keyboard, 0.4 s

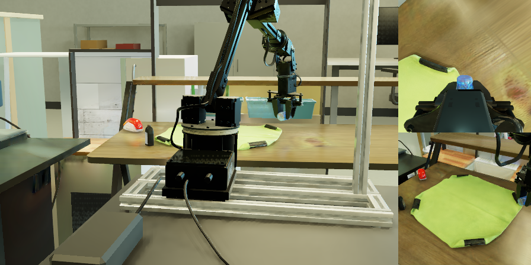R 214 197 1239, 3 100 6, 75 2 -66, 20. Camera 250, 0 19 98, 100 1 0

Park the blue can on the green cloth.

> a42 f2 s16 e10 x11
